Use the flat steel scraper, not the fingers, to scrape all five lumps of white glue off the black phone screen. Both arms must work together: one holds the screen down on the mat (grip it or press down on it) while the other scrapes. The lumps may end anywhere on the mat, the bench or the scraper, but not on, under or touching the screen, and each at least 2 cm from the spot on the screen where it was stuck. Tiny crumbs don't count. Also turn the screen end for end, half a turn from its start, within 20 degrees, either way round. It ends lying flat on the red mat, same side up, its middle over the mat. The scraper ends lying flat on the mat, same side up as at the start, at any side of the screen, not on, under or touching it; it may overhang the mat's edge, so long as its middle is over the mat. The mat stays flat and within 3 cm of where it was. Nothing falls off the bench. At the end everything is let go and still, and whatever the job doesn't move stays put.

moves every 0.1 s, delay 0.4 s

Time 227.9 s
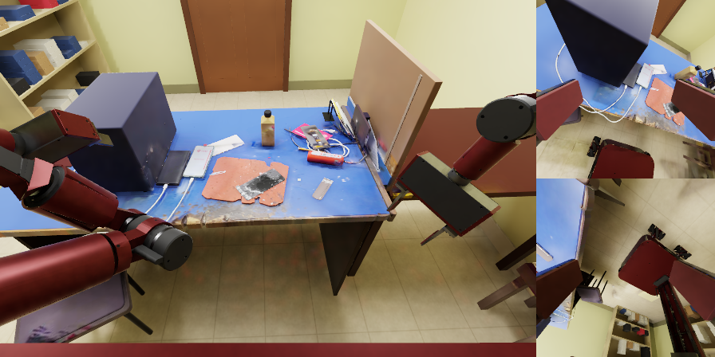C545 R578627340478598498558511419091e617489305 L405585358499568574590468530092e438603321 E500547

R497501503500491496500e484501501
R498500501500497498500e494500500
hold
hold
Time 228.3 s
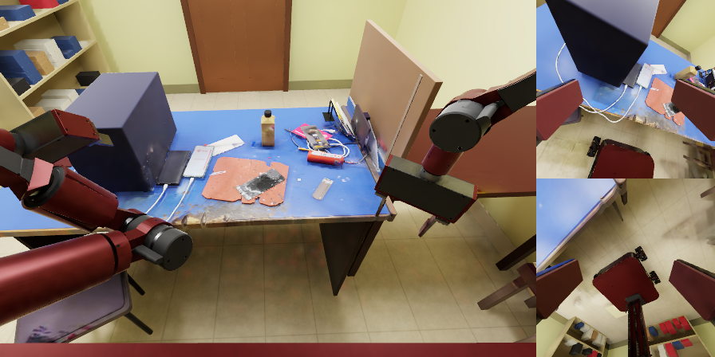C545 R575628343499600499586501450091e599488306 L405585358499568574590468530092e438603321 E500547

hold
hold
L498498502e498500501
L491495506503499503500e492503502
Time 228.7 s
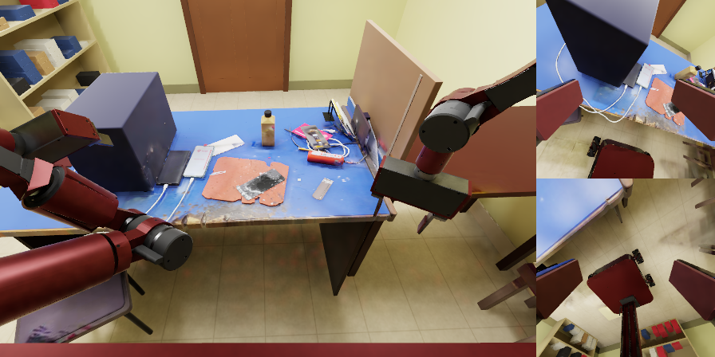C545 R574628344500600499587499452091e596488306 L405585358499568574590468530092e438603321 E500547

L482490512506498506500e483507503
L475485518507498508500e473509506
L468478522510499511500e464510507
L464472525512499513500e457511506
L463466526513499515500e449512505
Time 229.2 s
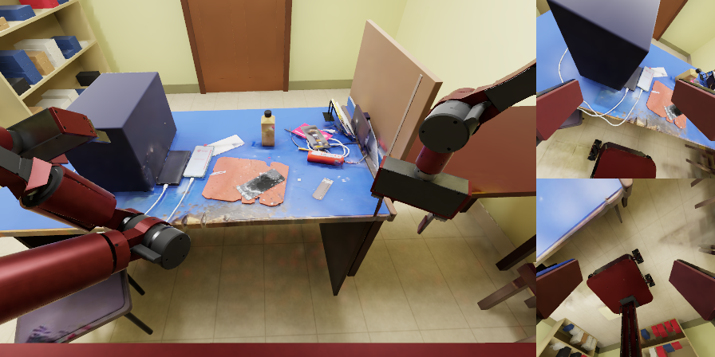C545 R574628344500600499587499452091e596488306 L401582361495564577591470530092e434604322 E500547

L464461527514500516500e441511503
L467458527515502517500e435510500
L474456525515505518500e429507495
L482456523514507518500e424502491
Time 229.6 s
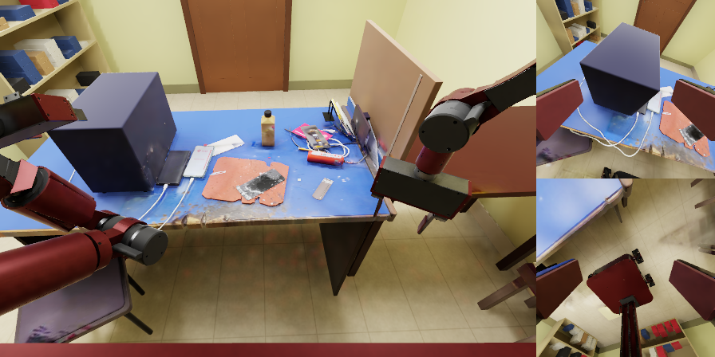C545 R574628343501600499588499452091e596488306 L388572370485551585594481528092e419608324 E500547

L489459520512509517500e421497486
L498464517510512516500e419492481
L505471514508514515500e419486475
L511481510505515513500e420480469
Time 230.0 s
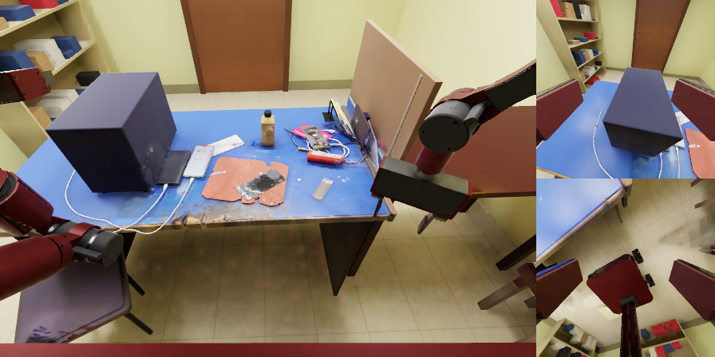C545 R574628343501600499588499452091e596488306 L375551382480522596598502520092e387611321 E500547

L515491506501516511500e423473464
L516499501498517508500e427467459
L516506496496517505500e433462455
L514512492493515502500e440456452
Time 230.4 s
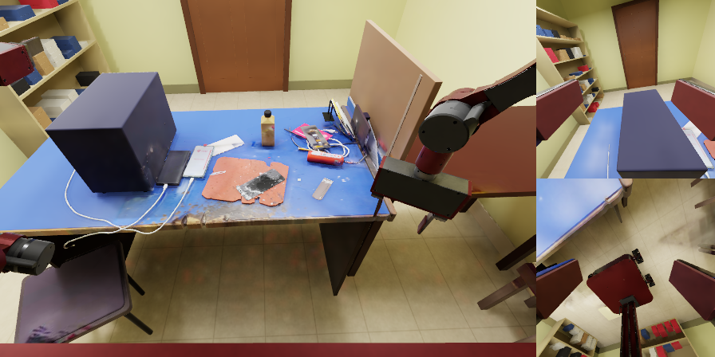C545 R574628343501600499588499452091e596488306 L377539388495508600598520503092e358607313 E500547

L511515488490513499500e447450451
L508515484489512496500e455447450
L505513482488510493500e463446449
L501511482488507492500e471444451
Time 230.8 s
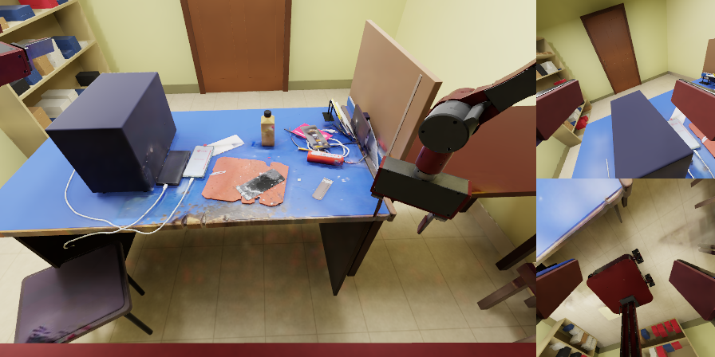C545 R574628343501600499588499452091e596488306 L385538388519511597593529478092e329593296 E500547

L498507482488504491500e479444453
L496503483489502489500e486445456
L495498485490500489500e492448459
L494496487491499489500e497451465
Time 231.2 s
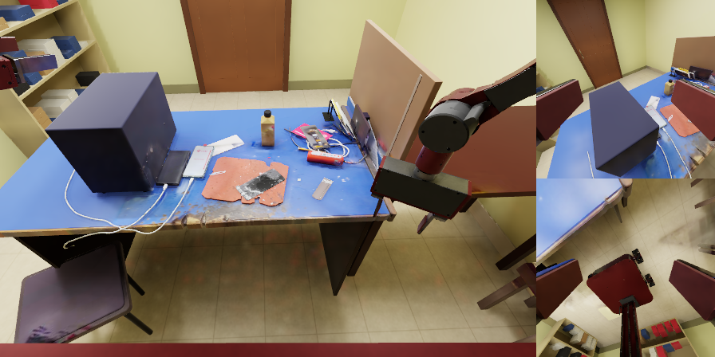C545 R574628343501600499588499452091e596488306 L389544380539526588589514457091e311568273 E500547

L493492489493498489500e501456468
L493493492494497490500e504461473
L493489493496497492500e505469478
L495491496497497494500e506474483
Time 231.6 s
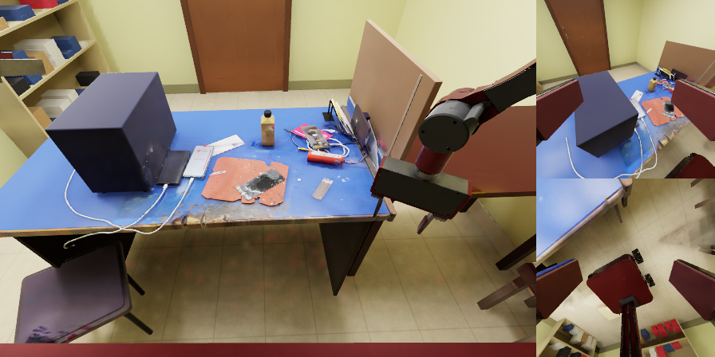C545 R574628343501600499588499452091e596488306 L388545373546532583589491455091e306547256 E500547

L496497498497498495500e505481489
L497499499498499497500e503490494
Le501496498
hold
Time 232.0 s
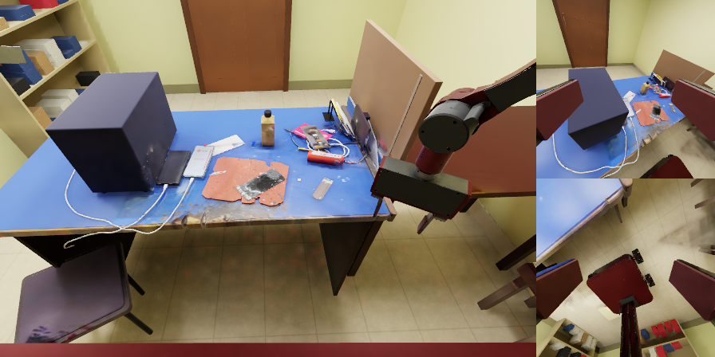C545 R574628343501600499588499452091e596488306 L386541370546531583588477460091e307533246 E500547

hold
hold
hold
L496500501500499501500e501497499
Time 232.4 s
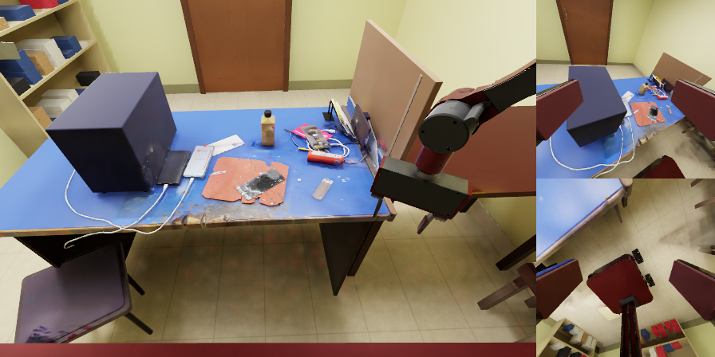C545 R574628343501600499588499452091e596488306 L385541370546532583588474461091e308529244 E500547

L486503504498496503500e503491496
L471506509496492505500e506483494
L458509512494489508500e510475493
L448508513493487511500e515466493
L444504513492485514500e520458496
L445499513491484516500e527452503
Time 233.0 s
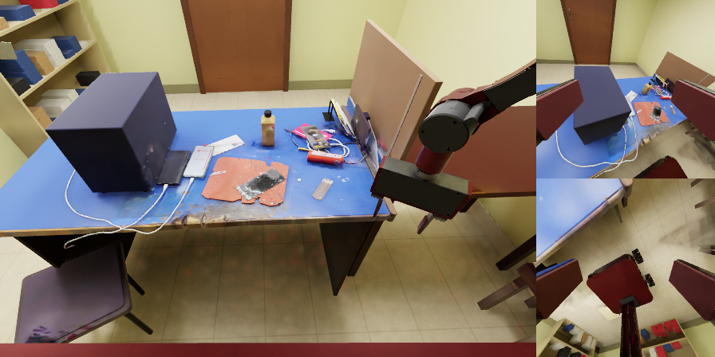C545 R574628343501600499588499452091e596488306 L379542372540535585591477467091e310525242 E500547

L452493515490485517500e534448512
L465487518490487519500e542446523
L484484523490490520500e551447534
L508485529490494520500e558452546
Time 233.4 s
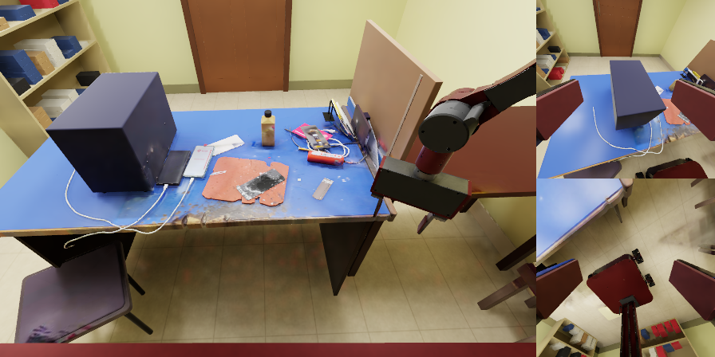C545 R574628343501600499588499452091e596488306 L356543378513550586599493489091e319509243 E500547

L536491536489498519500e566460558
L563503541488502518500e572472568
L590521543487506516500e577486575
L612542538485509513500e580501578
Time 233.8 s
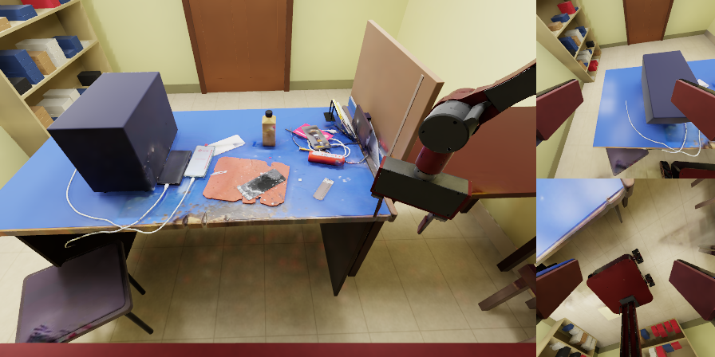C545 R571629341501600499588499452091e593489304 L344537384484561577598520504091e337490253 E500547

L630564527483512510500e582516578
L642582511481515506500e582530573
L647596491479517503500e580542565
L585560488487510501500e546528536
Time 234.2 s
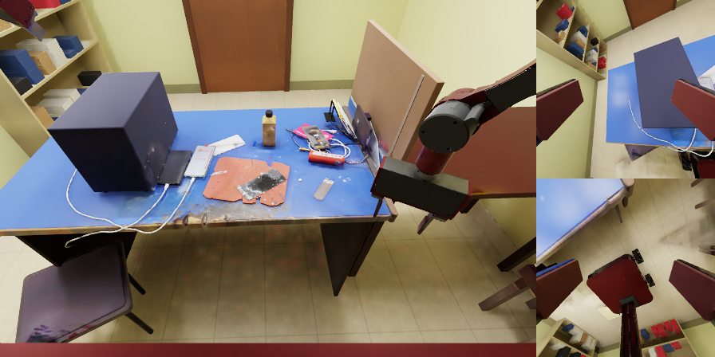C545 R571629341501600499588499452091e593489304 L379543401474570567590542492091e367483281 E500547

L582562475486510500500e544532530
L614583454480513499500e560548536
L577560463485509499500e541534523
L569553455486509498500e536534517
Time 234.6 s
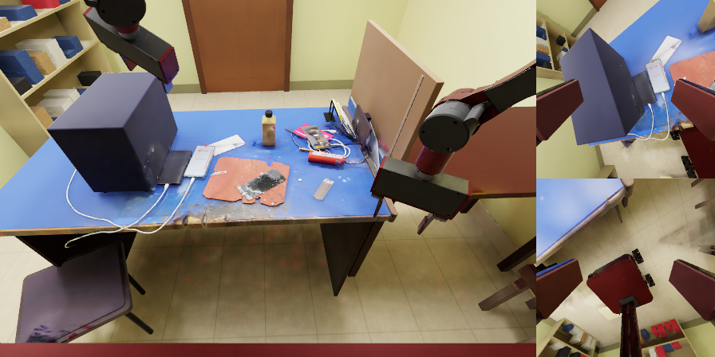C545 R572629340501600499587499452091e593489304 L429572403481582553584542466091e394493305 E500547

L591566432480512497500e547547518
L595570416477513496500e552553515
L576554421480511496500e542545508
L558539431483509497500e533537504
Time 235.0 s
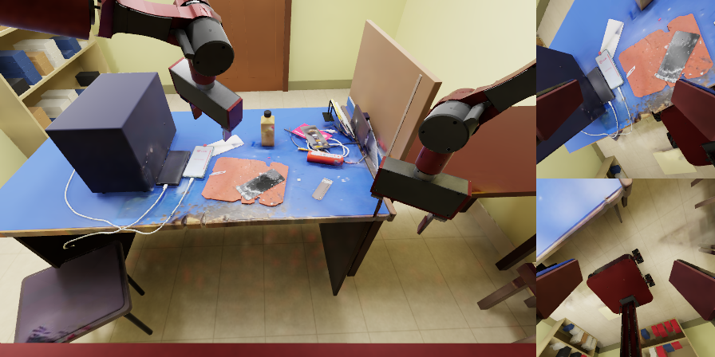C545 R571629341501600499588499452091e593489304 L466599386489593535578529445091e415510317 E500547

L540526447488506498500e524527501
L523514468493503499500e513516500
L509505488497501499500e505506500
L502501498
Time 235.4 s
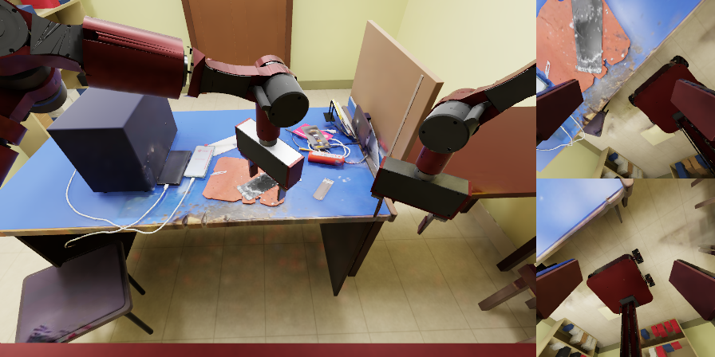C545 R571629341501600499588499452091e593489304 L497621357498600509569508428091e430525321 E500547

hold
hold
hold
B504502499
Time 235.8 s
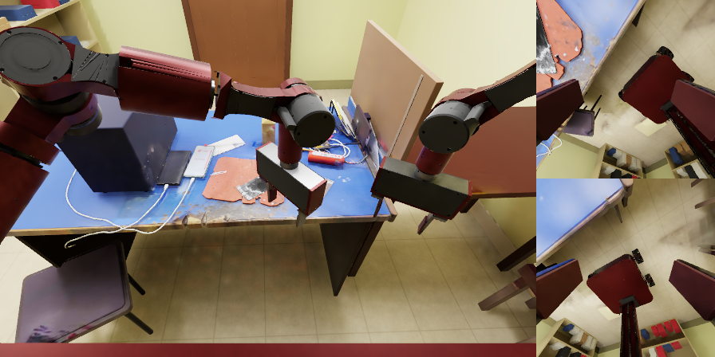C545 R571629341501600499588499452091e593489304 L506627346500600500566501425091e436532321 E500547

B509505498
B513507497
B516509497
B517509497
B517510496
B517510496
B517510496
